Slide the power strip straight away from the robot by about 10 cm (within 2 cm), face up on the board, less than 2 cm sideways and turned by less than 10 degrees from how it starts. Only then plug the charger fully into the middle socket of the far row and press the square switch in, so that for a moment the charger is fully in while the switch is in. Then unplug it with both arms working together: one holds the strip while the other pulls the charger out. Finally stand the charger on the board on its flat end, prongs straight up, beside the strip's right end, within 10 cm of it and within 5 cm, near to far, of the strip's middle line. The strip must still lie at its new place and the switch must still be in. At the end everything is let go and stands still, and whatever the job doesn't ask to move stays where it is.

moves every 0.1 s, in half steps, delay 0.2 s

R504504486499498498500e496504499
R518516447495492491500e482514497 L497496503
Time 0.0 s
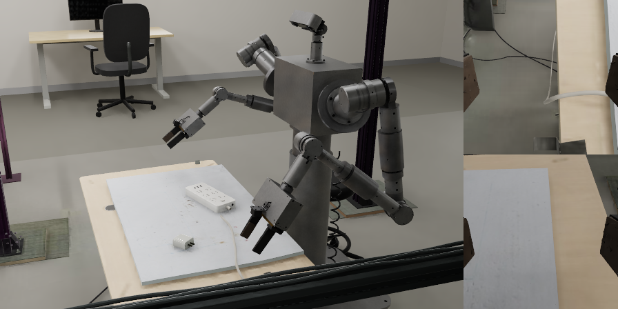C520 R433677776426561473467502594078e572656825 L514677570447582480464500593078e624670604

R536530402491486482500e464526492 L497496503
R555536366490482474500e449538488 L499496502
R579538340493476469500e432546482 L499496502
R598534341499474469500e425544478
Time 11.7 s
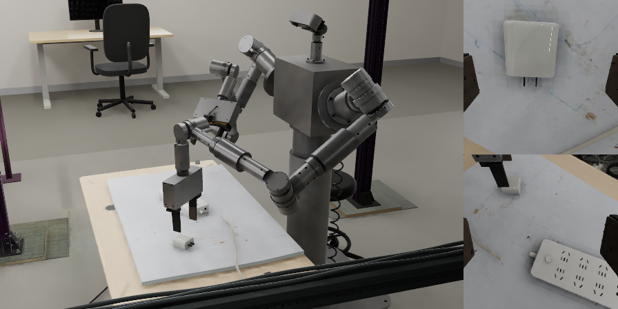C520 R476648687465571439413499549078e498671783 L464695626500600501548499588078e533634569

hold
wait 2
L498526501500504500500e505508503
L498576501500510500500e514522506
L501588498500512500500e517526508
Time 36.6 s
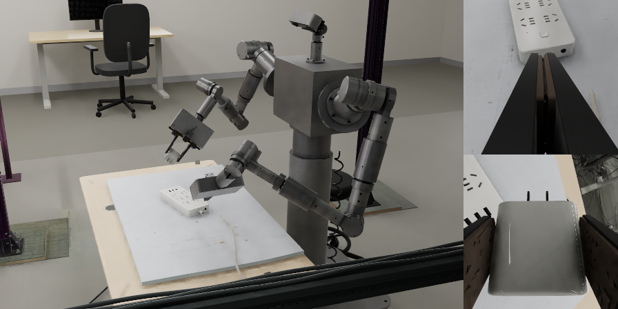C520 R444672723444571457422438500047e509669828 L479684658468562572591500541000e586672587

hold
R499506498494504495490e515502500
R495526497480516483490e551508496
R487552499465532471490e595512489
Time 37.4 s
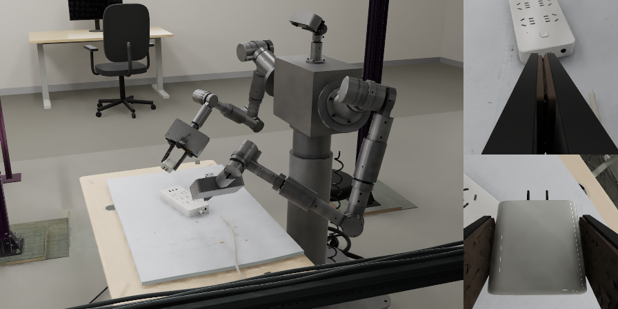C520 R439686725448570452416468544047e533670824 L479684658468562572591500541000e586672587

R491586569469554471490e607478465
R499556548482534482490e564484477
R502524520493514491490e524492491
R501504504
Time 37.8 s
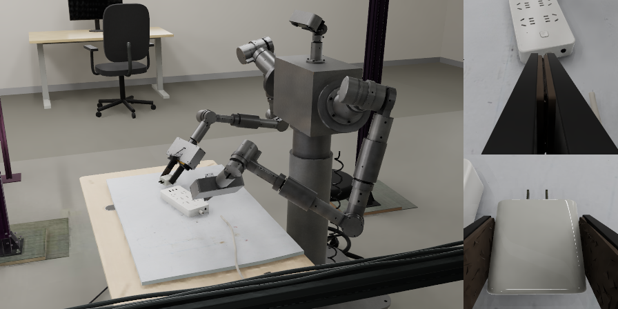C520 R436704739445571457437499578047e554668818 L479684658468562572591500541000e586672587

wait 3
R500504500
R499506498
R500506500
R500508500
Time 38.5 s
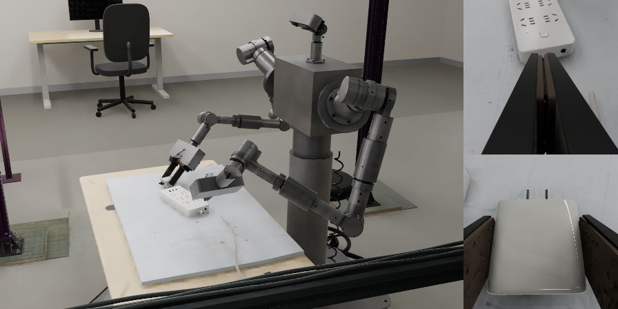C520 R437705739445571456438500578047e556667817 L479684658468562572591500541000e586672587

R500508500
R500508500
R500508500
R500508500
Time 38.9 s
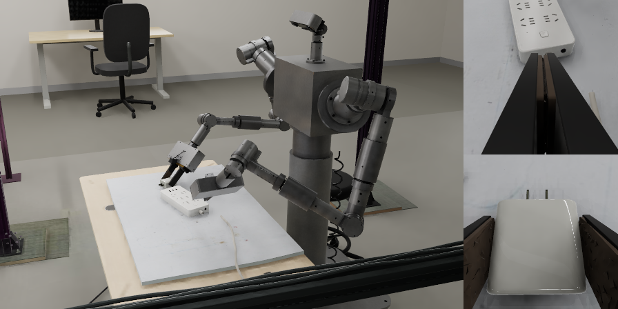C520 R436707739445571456438500578047e556667817 L479684658468562572591500541000e586672587

R500506500
R500506500
R502508499
R500500500
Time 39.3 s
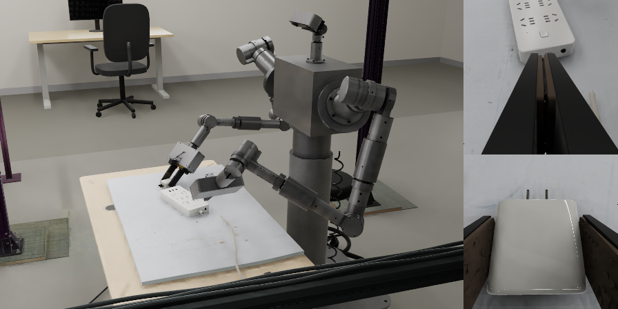C520 R436707738444570456438500578047e556667817 L479684658468562572591500541000e586672587

R500500500
hold
hold
hold
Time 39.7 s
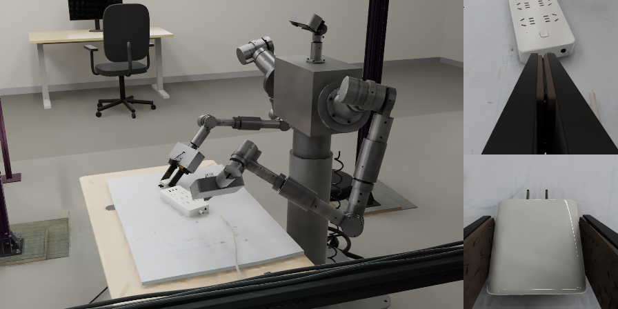C520 R436707738444570456438500578047e556667817 L479684658468562572591500541000e586672587

R500500500500500500522
R501496502500500500522
R502498501511500487516
R502498501519500474500
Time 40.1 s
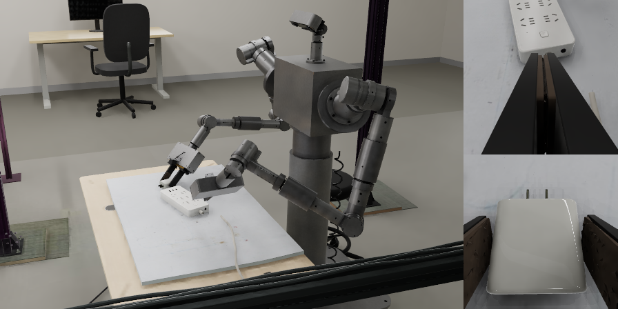C520 R436708739445571456438500578068e553668816 L479684658468562572591500541000e586672587

R497494497523500472500
R495494497523500472500
R497494497523500471500
R497494497523500472500
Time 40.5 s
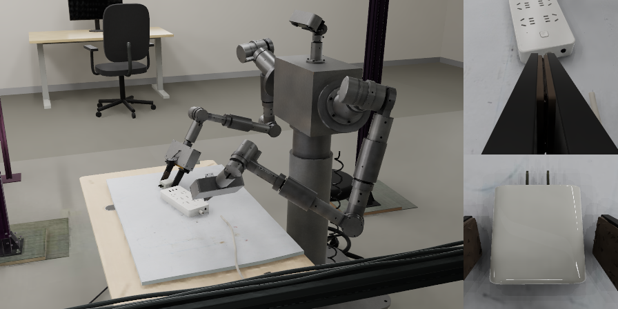C520 R437708739462587469438500578068e539673807 L479684658468562572591500541000e586672587

R495494497523500472500
R497494497523500471500
R495494497523498471500
R497494497523498472500
